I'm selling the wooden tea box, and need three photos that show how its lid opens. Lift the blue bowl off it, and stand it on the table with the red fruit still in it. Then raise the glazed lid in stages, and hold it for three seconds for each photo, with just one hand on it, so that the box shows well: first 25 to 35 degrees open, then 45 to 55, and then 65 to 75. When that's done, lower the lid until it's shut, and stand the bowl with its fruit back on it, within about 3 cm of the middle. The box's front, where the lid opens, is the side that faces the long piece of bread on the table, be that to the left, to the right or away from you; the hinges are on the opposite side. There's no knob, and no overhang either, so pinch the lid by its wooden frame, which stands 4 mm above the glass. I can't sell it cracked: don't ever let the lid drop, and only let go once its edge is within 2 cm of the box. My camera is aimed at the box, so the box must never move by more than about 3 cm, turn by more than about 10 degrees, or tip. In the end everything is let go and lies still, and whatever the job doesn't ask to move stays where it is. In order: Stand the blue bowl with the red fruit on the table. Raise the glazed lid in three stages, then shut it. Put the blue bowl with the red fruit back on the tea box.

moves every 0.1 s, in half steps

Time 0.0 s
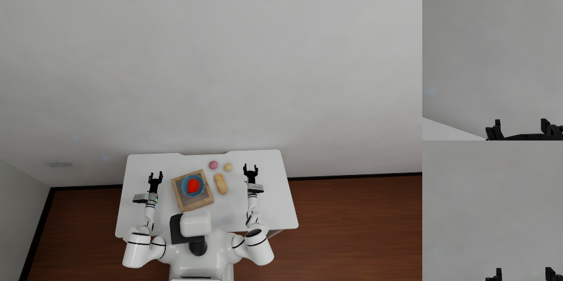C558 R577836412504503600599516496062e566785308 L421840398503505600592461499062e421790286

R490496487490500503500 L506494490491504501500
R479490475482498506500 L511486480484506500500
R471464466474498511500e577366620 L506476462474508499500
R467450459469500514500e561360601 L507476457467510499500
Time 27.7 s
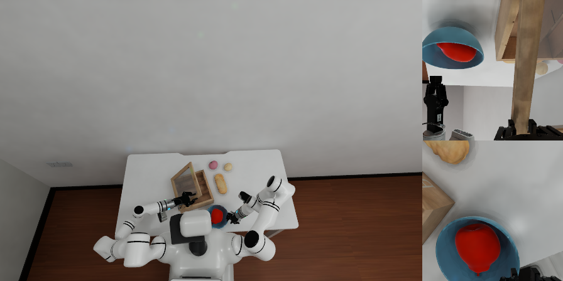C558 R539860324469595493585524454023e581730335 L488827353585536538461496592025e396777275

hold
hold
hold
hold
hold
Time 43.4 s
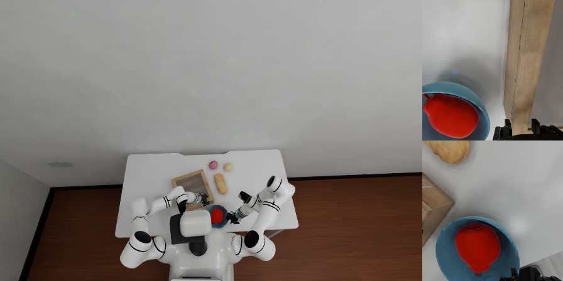C558 R539860324469595493585524454023e581730335 L506862359543588521465495593035e424776317

L495504503
L495502503
L496502500
L496502500
L496480500
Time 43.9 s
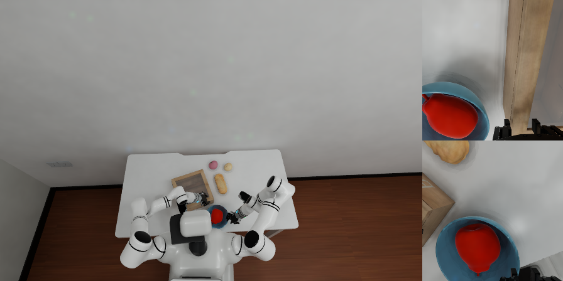C558 R539860324469595493585524454023e581730335 L505862359542588521464495593036e423775318

L496458500
L481446504
L460448503
L455464503
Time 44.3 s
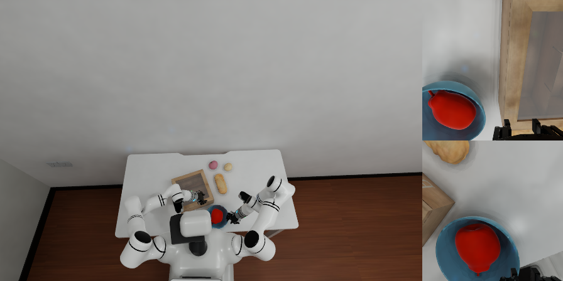C558 R539860324469595493585524454023e581730335 L500853359542588521464495593036e417772318

L448476503
L439484499
L429486502
L431484501
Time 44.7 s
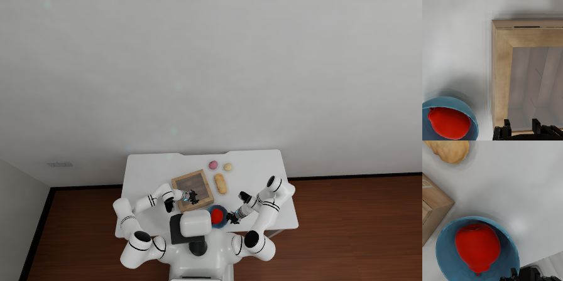C558 R539860324469595493585524454023e581730335 L487850358542588521465495594036e406768315

L431484501
L432486503
R496512500 L432486503
R491524501 L429484502
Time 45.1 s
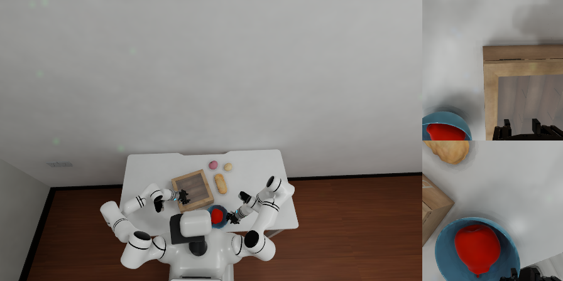C558 R539861325470595493586524454023e581731335 L473848358542588521465495594036e396762309

R490528499 L431484501
R487532498 L432486503
R487534498 L432486503
R487532498 L432486503
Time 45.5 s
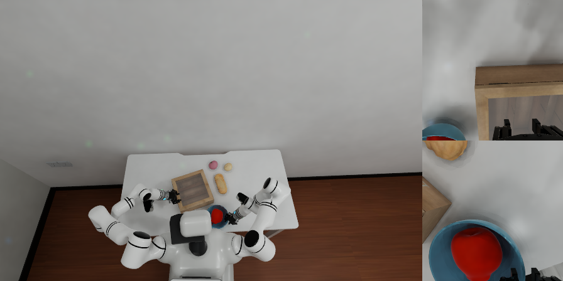C558 R537867325470595493586524454023e579737336 L459845357543588521466495594036e388757303

R489530497 L439488503
R489526497 L453490502
R493516495 L471492503
R496506498 L491494505
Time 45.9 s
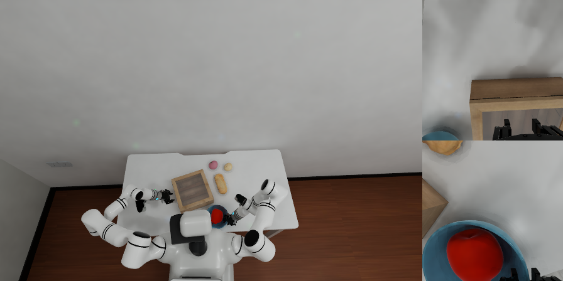C558 R535871324470595493586524454023e577742336 L450844357542588521465495593036e385753299

L501496506
R498502501500500500477 L505496504
R498502501500500500477 L505496504
R500500500500500500490 L505496504
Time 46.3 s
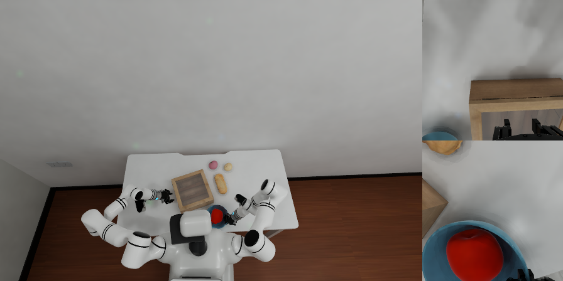C558 R535872324470595493586524454006e577742336 L450844357542588521464495593036e385753299

L505496504
L504496502
L503498501
R500488500
R500478500
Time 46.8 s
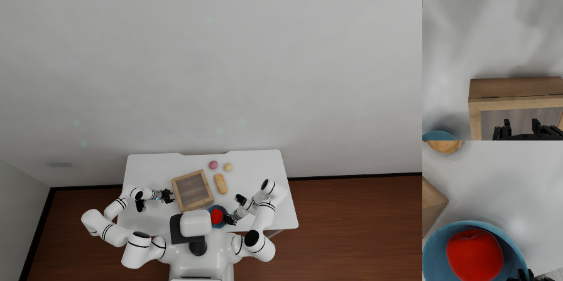C558 R535870324469595493586524454006e577741336 L450844358542588521464494593036e385753299

R502478503
R505484504
R504486502
R501486502
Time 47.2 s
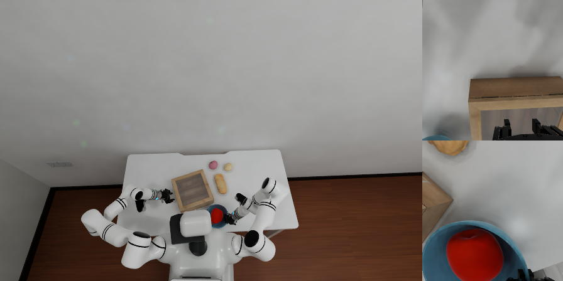C558 R535867324469595493586524454005e578737336 L450844358542588521464494593036e385753299

R501486502
R502486503
R504488502
R501492502
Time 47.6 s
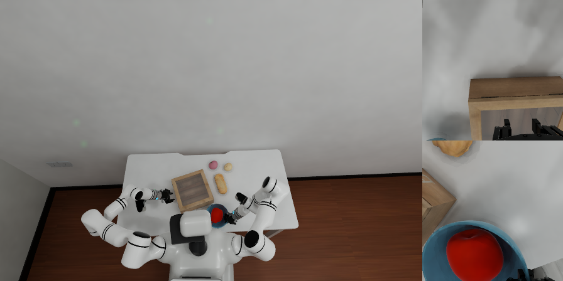C558 R535864324469595493586524454005e578735337 L450844358542588521464494593036e385753299

hold
hold
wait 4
R503474501
R502448499
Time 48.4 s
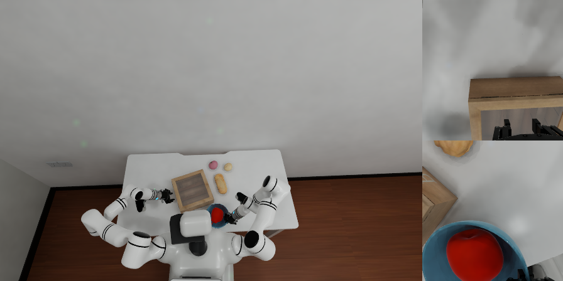C558 R535861324469595493586524454005e577731337 L450844358542588521464494593036e385753299

R493420511
R485404522
R469430542
R457462553
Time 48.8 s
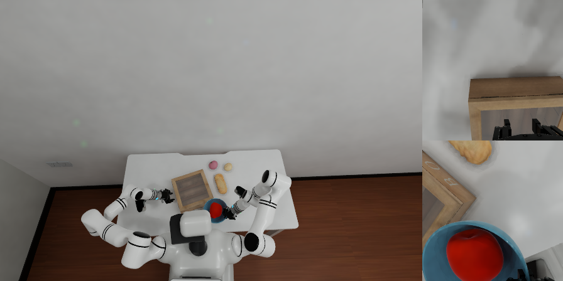C558 R531846329470595493585524453005e572716337 L450844358542588521464494593036e385753299

R451476554
R471486529
R469496530
R459502540
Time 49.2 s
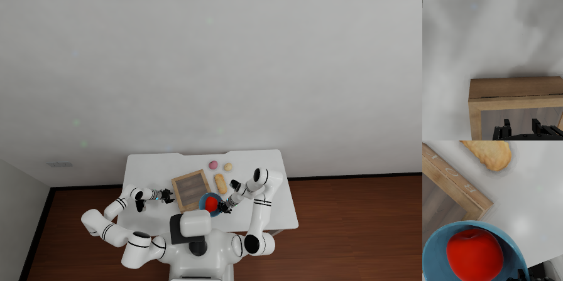C558 R524843337470595493585524453005e562712338 L450844358542588521464494593036e385753299

R447500556
R469502530
R468502528
R458502539
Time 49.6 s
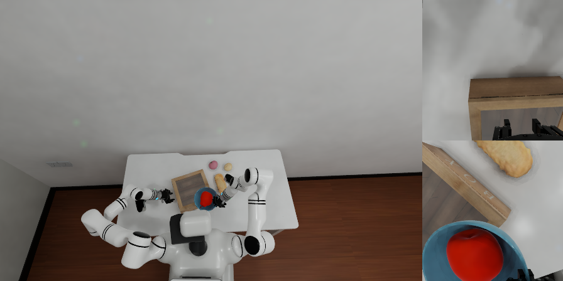C558 R516843346470595493585524453005e553713339 L450844358542588521464494593036e385753299

R446500555
R469500530
R468502528
R459502540
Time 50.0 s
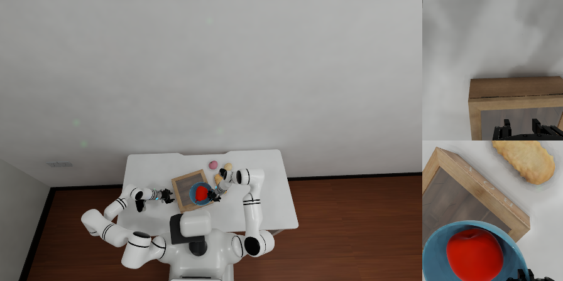C558 R508843354470595493585524453005e545716340 L450844358542588521464494593036e385753299

R446500555
R468502528
R469506525
R459506538
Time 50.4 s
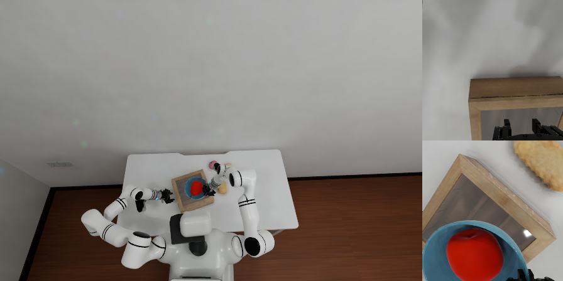C558 R500843363469595493585524453005e538721339 L450844358542588521464494593036e385753299

R450506553
R470508524
R485530506
R491550505
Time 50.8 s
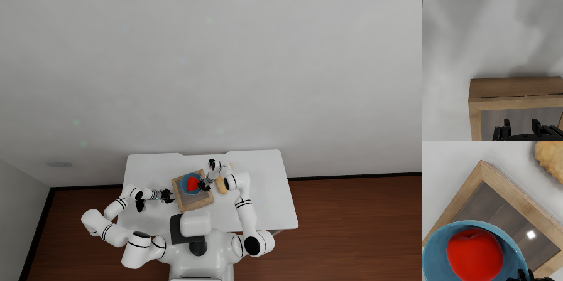C558 R494847370469595494585525454005e534729339 L450844358542588521464494593036e385753299

R495544503
R499530494
R500514496
R501506497
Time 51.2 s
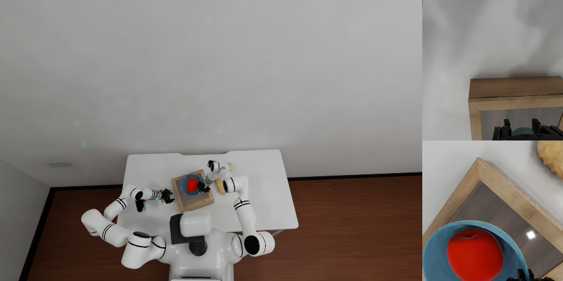C558 R494851370469595493586524454005e533736339 L450844358542588521464494593036e385753299

R502502499500500500519
R502502499500500500519
R501502497498500501514
hold
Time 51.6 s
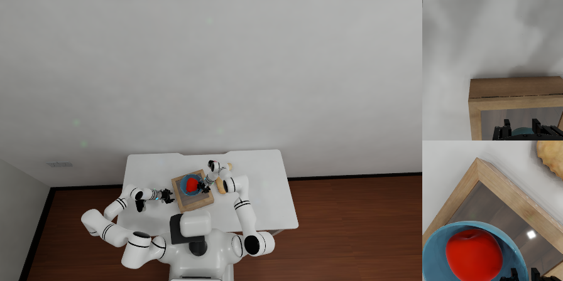C558 R494852370469595493585524454023e533736339 L450844358542588521464494593036e385753299

hold
hold
hold
R507480500
R514458504
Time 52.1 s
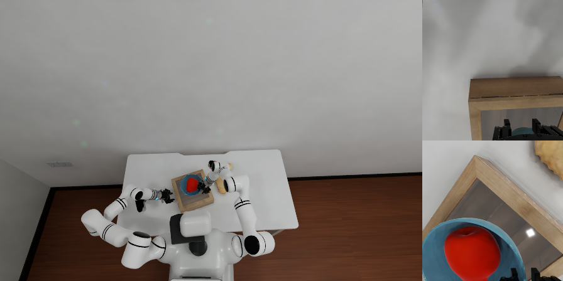C558 R495849369469595492585524454023e534733339 L450844358542588521464494593036e385753299

R520434514
R524420514
R520430511
R515444510
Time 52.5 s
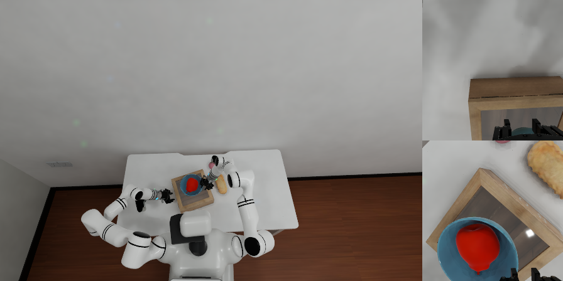C558 R499836370469595492585524454023e537722339 L450844358542588521464494593036e385753299

R507470505
R501490506
hold
hold
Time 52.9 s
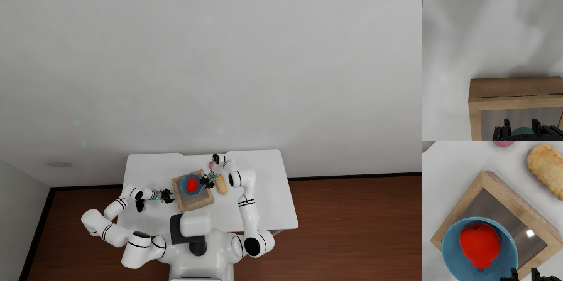C558 R500834371469595493585525454023e538719339 L450844358542588521464494593036e385753299

hold
hold
hold
hold
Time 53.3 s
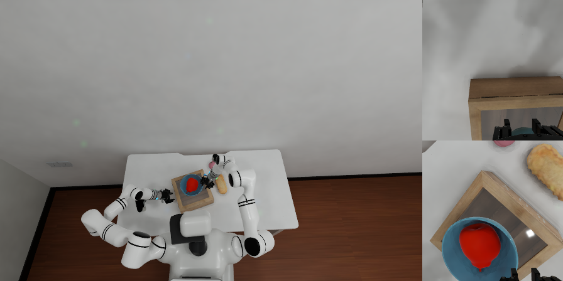C558 R500834371469595493585525454023e538719339 L450844358542588521464494593036e385753299

hold
hold
hold
hold
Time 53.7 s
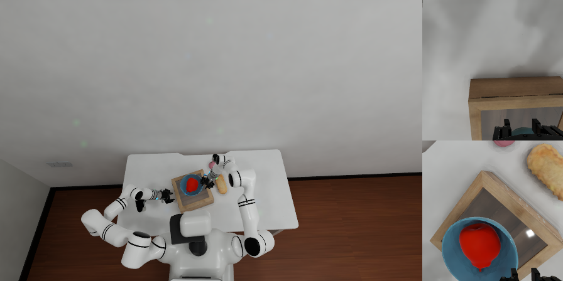C558 R500834371469595493585525454023e538719339 L450844358542588521464494593036e385753299

hold
hold
hold
hold
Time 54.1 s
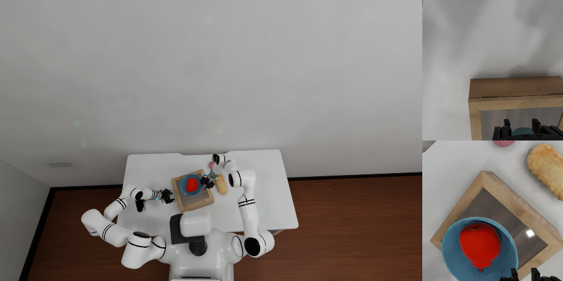C558 R500834371469595493585525454023e538719339 L450844358542588521464494593036e385753299

done
